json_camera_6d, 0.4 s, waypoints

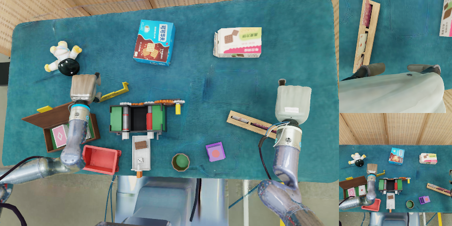R 345 -37 703, 13 -5 99, 7 -100 -6, 41, tips -6 95 118, -20 137 140, -25 92 89, -46 87 89, -60 89 72. L -266 -90 860, 49 -1 87, -3 -100 0, 25, tips 24 95 110, 48 128 133, 43 85 81, 56 87 66, 71 88 55. Camera 906, -19 -10 -98
{"right": {"position": [0.345, -0.037, 0.703], "rotation": [-0.989, -0.076, 0.126, 0.069, -0.996, -0.058], "gripper": 0.041, "thumb": [-0.006, 0.095, 0.118], "index": [-0.020, 0.137, 0.140], "middle": [-0.025, 0.092, 0.089], "ring": [-0.046, 0.087, 0.089], "little": [-0.060, 0.089, 0.072]}, "left": {"position": [-0.266, -0.090, 0.860], "rotation": [-0.872, 0.032, 0.488, -0.034, -0.999, 0.004], "gripper": 0.025, "thumb": [0.024, 0.095, 0.110], "index": [0.048, 0.128, 0.133], "middle": [0.043, 0.085, 0.081], "ring": [0.056, 0.087, 0.066], "little": [0.071, 0.088, 0.055]}}

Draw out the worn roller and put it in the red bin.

{"right": {"position": [0.346, -0.037, 0.702], "rotation": [-0.989, -0.078, 0.127, 0.071, -0.996, -0.056], "gripper": 0.046, "thumb": [-0.006, 0.095, 0.118], "index": [-0.020, 0.137, 0.140], "middle": [-0.025, 0.092, 0.089], "ring": [-0.046, 0.087, 0.089], "little": [-0.060, 0.089, 0.072]}, "left": {"position": [-0.259, -0.086, 0.821], "rotation": [-0.916, -0.336, 0.218, 0.300, -0.936, -0.186], "gripper": 0.033, "thumb": [0.024, 0.095, 0.111], "index": [0.048, 0.128, 0.133], "middle": [0.043, 0.085, 0.081], "ring": [0.056, 0.087, 0.066], "little": [0.071, 0.088, 0.055]}}
